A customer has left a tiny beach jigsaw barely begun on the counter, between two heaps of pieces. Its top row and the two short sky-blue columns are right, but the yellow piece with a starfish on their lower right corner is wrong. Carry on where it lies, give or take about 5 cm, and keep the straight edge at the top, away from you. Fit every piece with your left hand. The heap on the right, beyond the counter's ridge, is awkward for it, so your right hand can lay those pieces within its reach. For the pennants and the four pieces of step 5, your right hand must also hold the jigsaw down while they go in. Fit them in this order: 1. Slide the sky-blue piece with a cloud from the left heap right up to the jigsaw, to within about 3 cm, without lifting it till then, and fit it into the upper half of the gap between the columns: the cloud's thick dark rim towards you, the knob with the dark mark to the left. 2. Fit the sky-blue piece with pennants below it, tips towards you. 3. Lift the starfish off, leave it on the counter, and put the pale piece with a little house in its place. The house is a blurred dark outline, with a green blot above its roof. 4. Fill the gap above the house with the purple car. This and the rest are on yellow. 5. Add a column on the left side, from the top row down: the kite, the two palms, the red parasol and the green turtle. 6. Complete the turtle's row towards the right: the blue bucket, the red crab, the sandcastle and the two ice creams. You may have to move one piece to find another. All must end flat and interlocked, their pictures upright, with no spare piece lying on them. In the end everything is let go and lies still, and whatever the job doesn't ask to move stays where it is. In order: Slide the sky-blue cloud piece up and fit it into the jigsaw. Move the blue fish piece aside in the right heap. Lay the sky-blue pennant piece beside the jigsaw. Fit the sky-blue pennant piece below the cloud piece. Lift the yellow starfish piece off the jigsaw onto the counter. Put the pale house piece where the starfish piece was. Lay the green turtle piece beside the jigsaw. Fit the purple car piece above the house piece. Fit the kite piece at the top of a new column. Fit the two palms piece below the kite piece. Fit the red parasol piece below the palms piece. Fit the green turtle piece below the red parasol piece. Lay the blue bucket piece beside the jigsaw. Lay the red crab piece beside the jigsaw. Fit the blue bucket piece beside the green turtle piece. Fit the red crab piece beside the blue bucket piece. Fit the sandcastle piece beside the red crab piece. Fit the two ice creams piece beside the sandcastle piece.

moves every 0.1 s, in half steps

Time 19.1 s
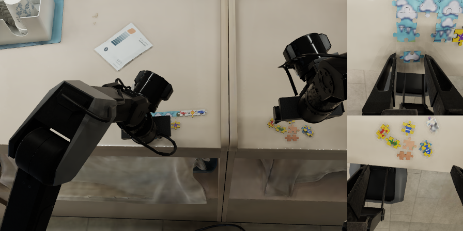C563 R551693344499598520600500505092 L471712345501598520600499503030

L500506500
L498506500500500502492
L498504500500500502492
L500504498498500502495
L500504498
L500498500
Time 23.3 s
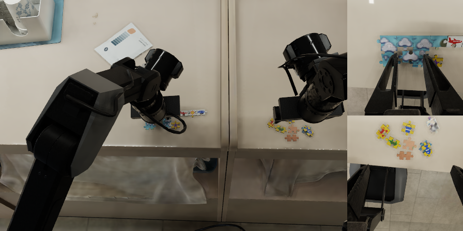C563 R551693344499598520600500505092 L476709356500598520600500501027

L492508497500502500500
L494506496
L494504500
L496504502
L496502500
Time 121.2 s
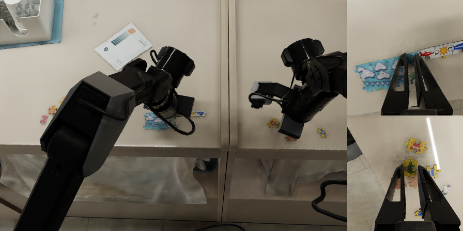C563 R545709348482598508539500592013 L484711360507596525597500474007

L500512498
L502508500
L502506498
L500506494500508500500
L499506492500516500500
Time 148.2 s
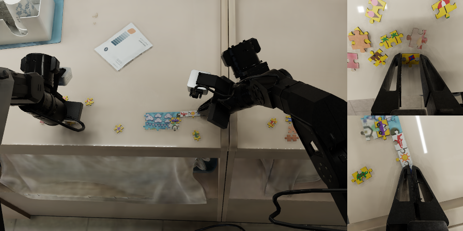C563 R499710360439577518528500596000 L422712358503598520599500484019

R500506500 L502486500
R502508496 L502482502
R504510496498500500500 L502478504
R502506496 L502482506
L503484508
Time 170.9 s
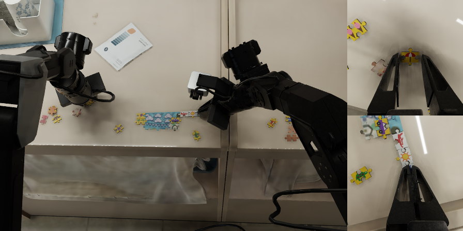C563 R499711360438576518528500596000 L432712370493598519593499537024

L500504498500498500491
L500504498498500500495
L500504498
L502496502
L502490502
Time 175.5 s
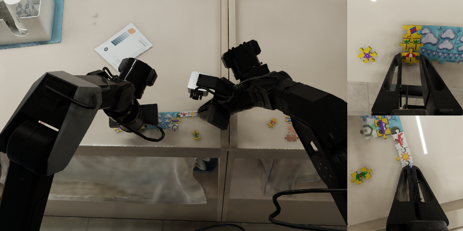C563 R499711360438576518528500596000 L464711352500598520600499504019

hold
hold
hold
hold
R500502500
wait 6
L500500500500500500514
hold
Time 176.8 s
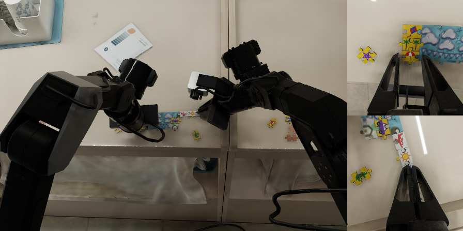C563 R499711360438576518528500596000 L464711352500598520600499504024

L500500500502500500496
L500500500500500500490
L500498498500500500495
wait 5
L502494502
L502486504
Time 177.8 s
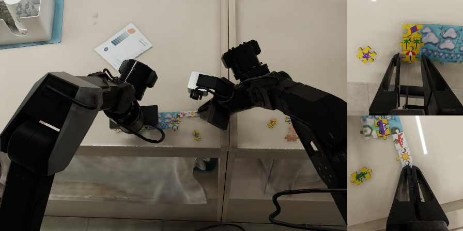C563 R499711360438576518528500596000 L464711351500598519600500504022

L500488506500500500487
L499492510502500500487
L499502508502500500494
L498510506
L498512504
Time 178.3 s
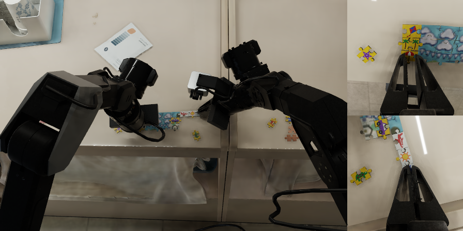C563 R499711360438576518528500596000 L464711352500598520600500504008

L496514504
L496510502
L498508504
L498498504
L498490506
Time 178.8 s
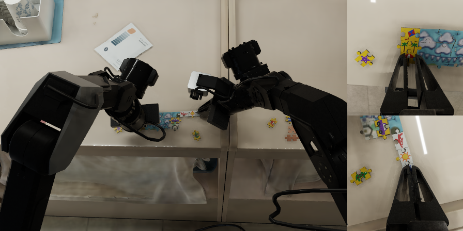C563 R499711360438576518528500596000 L464711352500598520600499504008

L497480488498500500526
L500472474500500500526
L503476480502500500514
L503488492
hold
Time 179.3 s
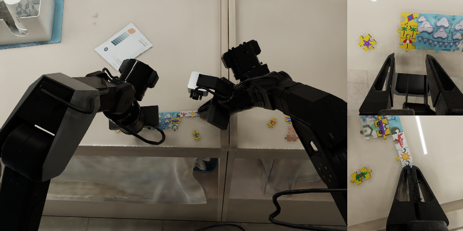C563 R499711360438576518528500596000 L465707349500598520600500503033

hold
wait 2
R498492504 L510496505498482494506
R495486510504500502500 L523492506497464490506
R495482512506500504500 L539492509495452486494
R495480512506500504500 L549494507493444482492
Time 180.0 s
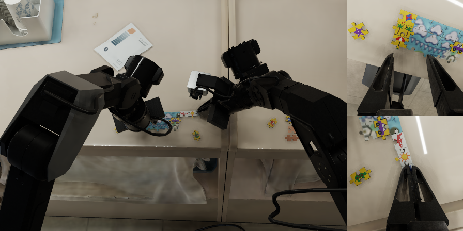C563 R498711360438576518528500596000 L469706350501598518594493534034

R497470508502500500500 L555500506491432483495
R494460506498500498500 L558502504489424483500
R518448499500504502520 L562502502487422483500
R541440491506508504520 L560502498487422483500
R576442472506516504513 L556502496487422485500
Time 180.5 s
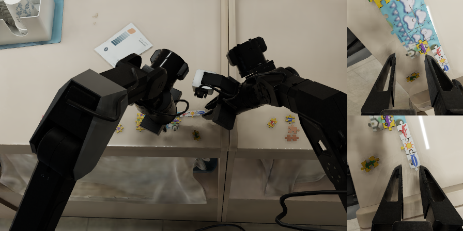C563 R502707358440578517529502596017 L481706351506599511549488586031

R596448467506520504500 L554502492485420487500
R583464462504516504500 L547502491485428491500
R562476465502512504500 L541502487487438493500
R531482482502506502500 L535502487490448495500
R508482495 L529500488490454495500
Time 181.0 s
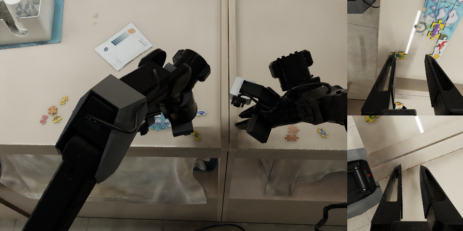C563 R520703349443578524541502591018 L491706348509600504485497599031

R497478508506500504500 L521510488494476496500
R495476508506500504500 L515520489
R495478508506500504500 L513522489
R495478508506500504500 L511522489
R496484506 L506514494
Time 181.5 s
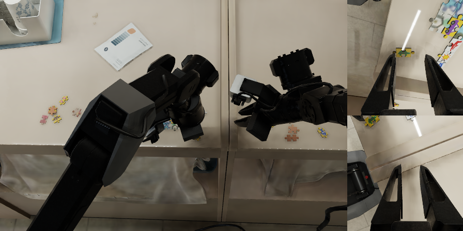C563 R520701350442577526541500591018 L495709347510599503474499597031

R498492502 L504506496
R498496502
hold
hold
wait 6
L504506496
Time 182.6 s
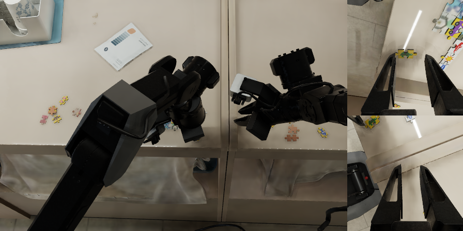C563 R520700350442577527541500591018 L495709346510599503475500597031

L509510491
L509510491
L504510496
L500510500
L500510500
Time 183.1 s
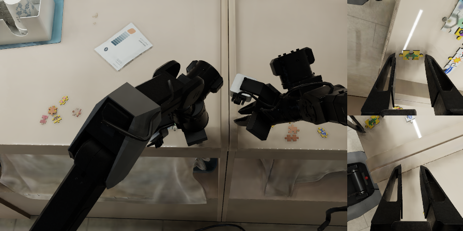C563 R520700350442577527541500591018 L497711345510599503475500597031

L498510500
L498508500
L500506500500500500491
L500506500500500500491
L498506500500500502495
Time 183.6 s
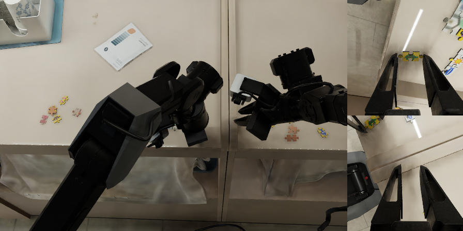C563 R520700350442577527541500591018 L497712345511599503475500597027

L498506500
L500498502
L502490502500500500506
L500484502
L500476500
L500478504
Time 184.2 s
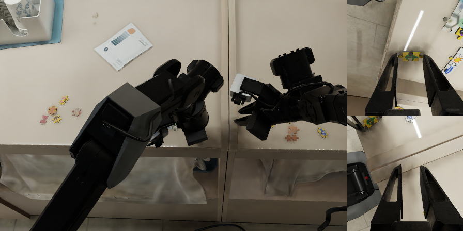C563 R520700350442577527541500591018 L497711345510600502475501597027

L500486504
L500490504
L498490502
L498490502
L500490502
L500490504
L498494502
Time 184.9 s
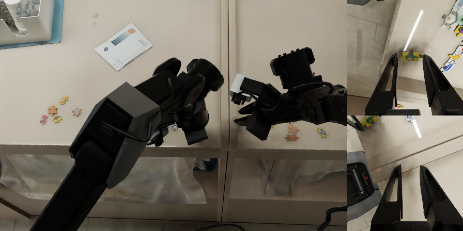C563 R520700350442577527541500591018 L497710345510599502475501597027

hold
hold
hold
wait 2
L490492503500520502500
L480486505500538504500
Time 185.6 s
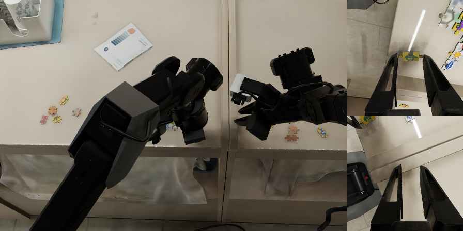C563 R520700350442577527541500591018 L496709345509600501485501599027

L471484510502552504500
L463486511502560504500
R487502515500498500500 L455490509500572504500
R472504532500494500500 L446498506498582504500
R446510554500486500500 L442502504498582504500
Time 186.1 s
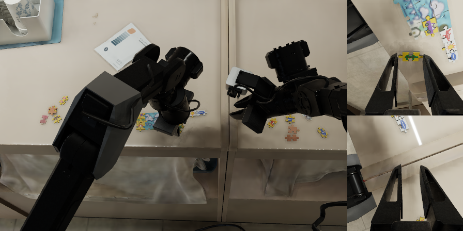C563 R517699354441576527541499591018 L488706347507600498545499589027

R426516563498480498500 L442502502498582502500
R426516555500480500500 L444500502498584500500
R433512543502482502500 L444500502496584500500
R455522517502490500500 L448500502496574500500
R471532494 L452502499496566500500
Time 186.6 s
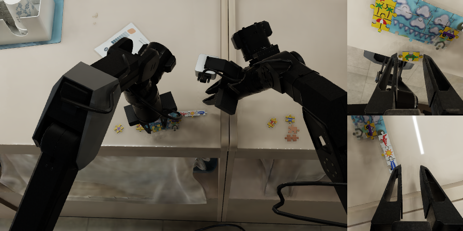C563 R502703365438576518528499596018 L473706347502600492597500525027

R483536483 L460500497496556498500
R487534483 L464500495496548498500
R493522490 L474510500498526500500
R497512492 L482520505
R500508496 L488522507
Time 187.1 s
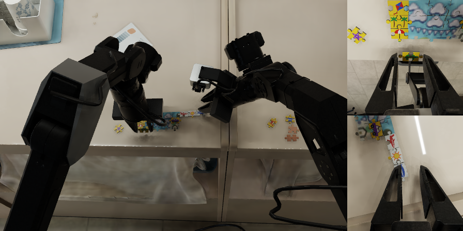C563 R500708363438576518527500596018 L467706347501600491600499497027

R502506496 L488522505
R500506496 L492518503
R500506496 L494512500
R500504498 L496506500
L498506500
L498506500
L498506500
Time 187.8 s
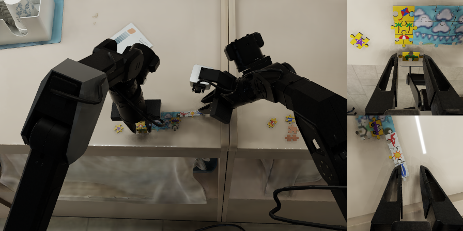C563 R500708362438577518527500596018 L466708348500600491600499498027

L498504500
L498504500
hold
hold
hold
hold
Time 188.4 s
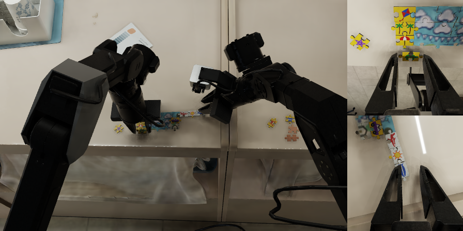C563 R500708362438577518527500596018 L466709348500600490600500497027

R496504494500500500481
R491508489500500500481
R491508487500500500493
R493504492 L496504498
R498502498 L492506497
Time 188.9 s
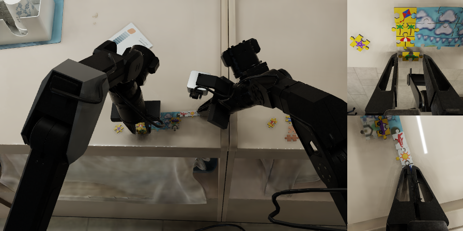C563 R499711360438577517527500596000 L465710347500600490600500497027

L492504495
R502504498 L494504498
R502506496498500500500 L496502502
R502506496 L498500504
hold
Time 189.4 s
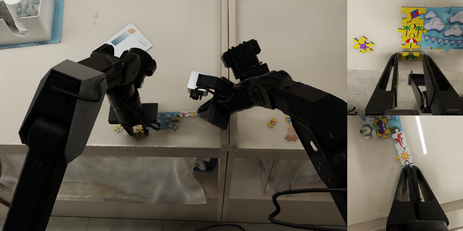C563 R499711360438577518527499596000 L464711347500599490600500497027

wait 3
R502504500
R502504500
R502504500
hold
hold
L500494502
L502486504
L510480499
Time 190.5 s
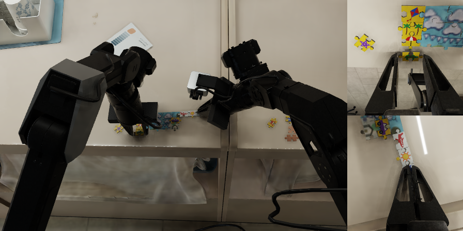C563 R498711360438576517527500596000 L464710347500599490600500497027

L518478493500502498500
L512490493
L506498498
L500506500
L500508502
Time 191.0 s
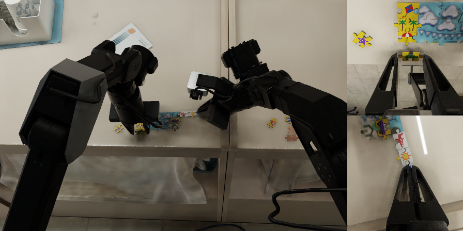C563 R498711360438576517527500596000 L465709347500599490600500496027

L500506500
hold
hold
hold
hold
L498504500
